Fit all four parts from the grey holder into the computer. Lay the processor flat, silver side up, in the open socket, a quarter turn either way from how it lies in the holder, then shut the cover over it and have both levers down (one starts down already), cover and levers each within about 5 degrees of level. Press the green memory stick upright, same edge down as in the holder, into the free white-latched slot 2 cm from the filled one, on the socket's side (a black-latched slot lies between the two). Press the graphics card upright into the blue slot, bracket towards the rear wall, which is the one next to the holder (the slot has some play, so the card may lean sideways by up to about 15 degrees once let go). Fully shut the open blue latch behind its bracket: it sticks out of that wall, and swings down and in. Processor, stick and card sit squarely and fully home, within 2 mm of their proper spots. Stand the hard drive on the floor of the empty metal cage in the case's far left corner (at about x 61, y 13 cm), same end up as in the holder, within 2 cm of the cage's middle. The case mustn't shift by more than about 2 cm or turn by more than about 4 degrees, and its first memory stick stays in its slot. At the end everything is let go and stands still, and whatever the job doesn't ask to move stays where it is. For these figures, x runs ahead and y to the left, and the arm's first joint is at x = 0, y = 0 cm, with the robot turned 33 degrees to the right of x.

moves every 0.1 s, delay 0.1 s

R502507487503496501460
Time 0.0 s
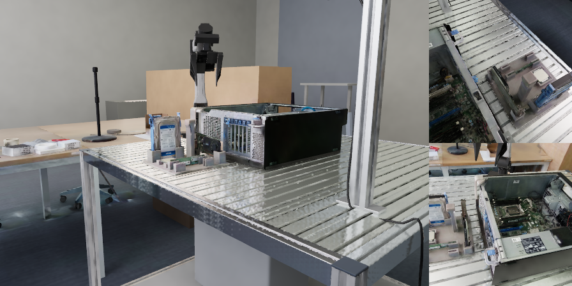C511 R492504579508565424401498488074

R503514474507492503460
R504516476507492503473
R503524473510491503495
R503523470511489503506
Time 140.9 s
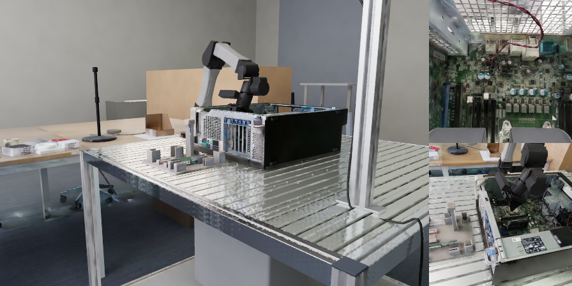C511 R527553582467591474437499578000

R495506496
R495503496
R496502495
R496501495
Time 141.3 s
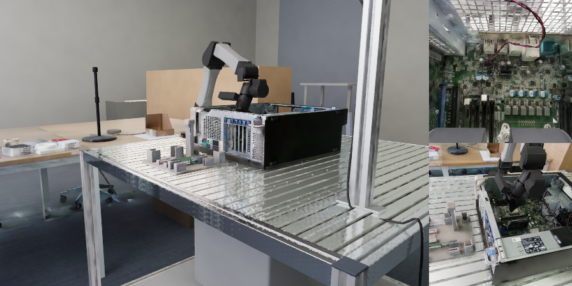C511 R526555582467591474437499577000

R496501495
R497501496
R498501498
hold
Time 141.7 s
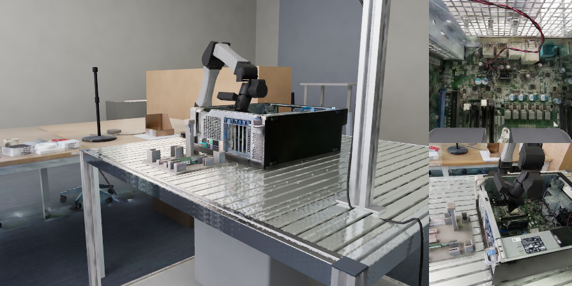C511 R525555581466591474438499578000

hold
hold
R500503499
R499506498
R499509498
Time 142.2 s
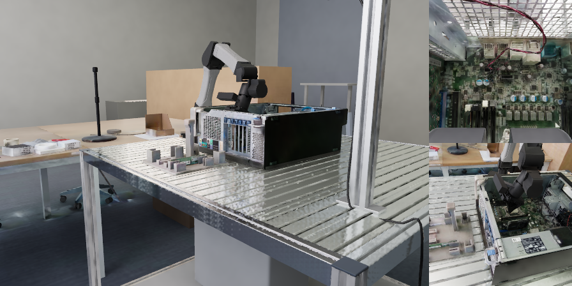C511 R526555580467591474438500578000

R498510500
R498509501
R498508501
R499507501
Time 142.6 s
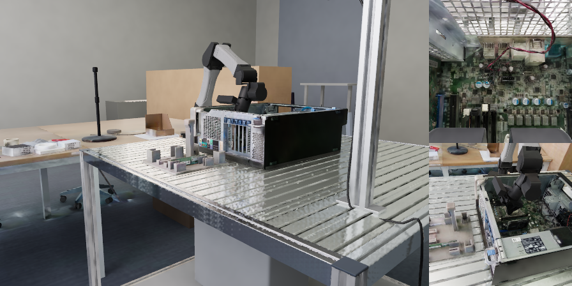C511 R525558579467591474438500579000

R499508501
R499506501
R499503501
hold
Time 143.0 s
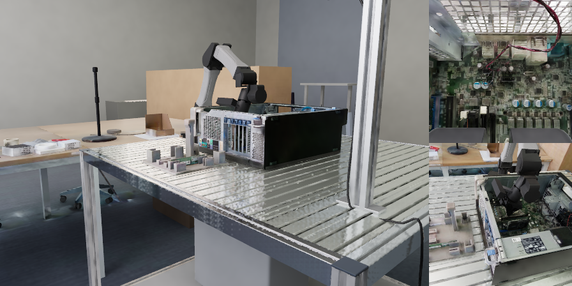C511 R525560579467591474438500579000

hold
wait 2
R503487503
R507474505500499500500
R510456506
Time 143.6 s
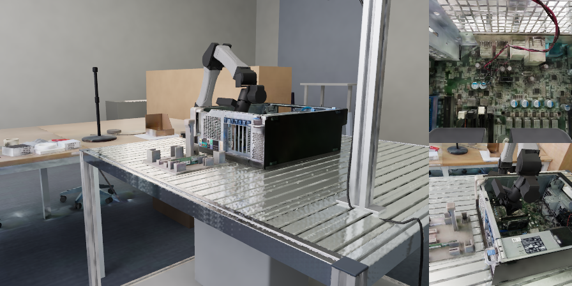C511 R524560581465591477438496578000

R516440501494499497500
R511429490489499497500
R501422481485500497500
R488424468482500498500
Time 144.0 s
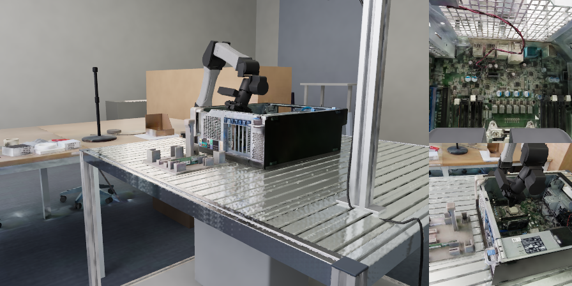C511 R524548583462590479437492577000

R479429463481498500500
R469436459482498503500
R466440459484497506500
R469448462486497506500
